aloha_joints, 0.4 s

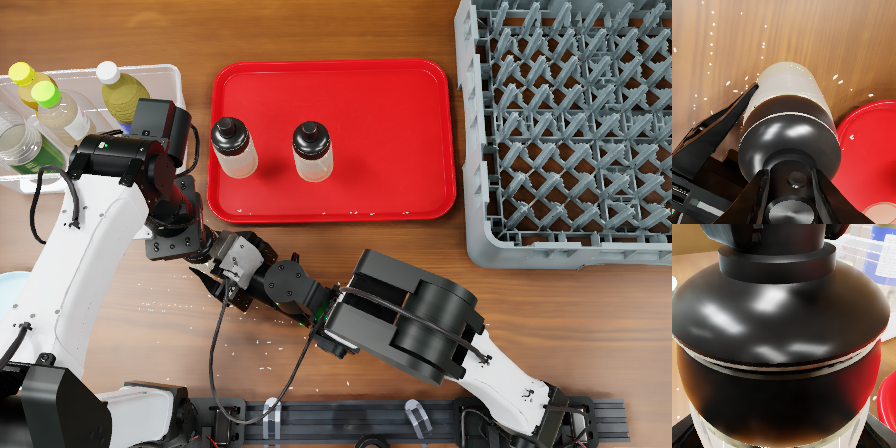R joints 62 132 49 73 2 -1, 246 213 51, 47 86 -18, 88 -48 0, 62. L joints -5 85 67 -71 0 -106, 249 220 138, 1 -1 -100, 99 16 1, 22. Camera 18 5 889, 31 1 -95, -1 -100 -2
[-0.090, 1.483, 1.167, -1.242, -0.008, -1.849, 0.23, 1.077, 2.302, 0.849, 1.282, 0.028, -0.017, 0.66]

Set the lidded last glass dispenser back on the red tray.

[-0.085, 1.511, 1.154, -1.228, -0.016, -0.928, 0.19, 1.077, 2.302, 0.849, 1.282, 0.029, -0.017, 0.22]
